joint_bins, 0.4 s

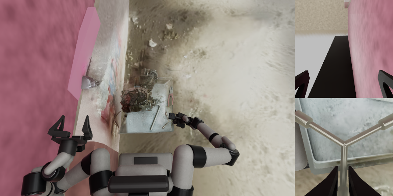R joints -22 62 -52 -94 9 6 -40, 376 -223 489, 10 49 -86, 98 -21 0, 13. L joints 15 59 127 -142 20 -71 -78, 225 246 1104, 99 -2 -10, 2 100 2, 89. Camera 28 -33 1707, 41 0 -91, -2 -100 -1

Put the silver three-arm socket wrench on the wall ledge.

124 129 124 118 129 137 129 0 128 128 128 128 128 128 128 255
